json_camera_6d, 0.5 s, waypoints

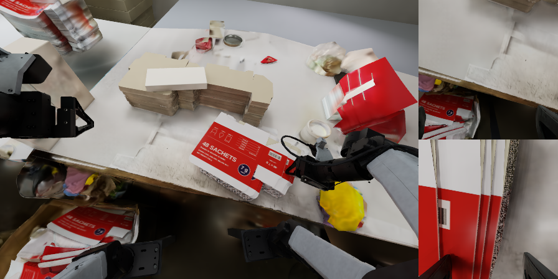R 299 121 495, -23 32 92, 89 46 6, 60. L -298 -32 290, -8 4 100, 100 -4 9, 98. Camera 551, 5 -51 -86
{"right": {"position": [0.299, 0.121, 0.495], "rotation": [0.401, -0.832, 0.384, 0.888, 0.457, 0.061], "gripper": 0.060}, "left": {"position": [-0.298, -0.032, 0.290], "rotation": [-0.042, -0.998, 0.039, 0.996, -0.038, 0.085], "gripper": 0.098}}

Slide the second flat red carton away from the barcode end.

{"right": {"position": [0.312, 0.136, 0.488], "rotation": [0.489, -0.778, 0.394, 0.843, 0.538, 0.016], "gripper": 0.044}, "left": {"position": [-0.298, -0.032, 0.290], "rotation": [-0.042, -0.998, 0.038, 0.996, -0.038, 0.086], "gripper": 0.098}}
